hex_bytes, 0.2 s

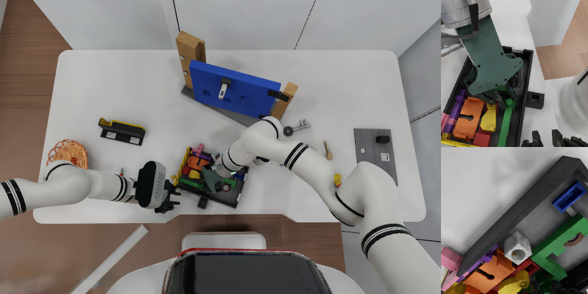R -41 836 102, -42 88 -22, 44 -1 -90, 18. L -121 793 59, 49 87 -4, -8 0 -100, 19. Camera 872, 1 97 25, 100 -1 0

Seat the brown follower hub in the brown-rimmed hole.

8078047FB800800800B28800800800800800800B4C
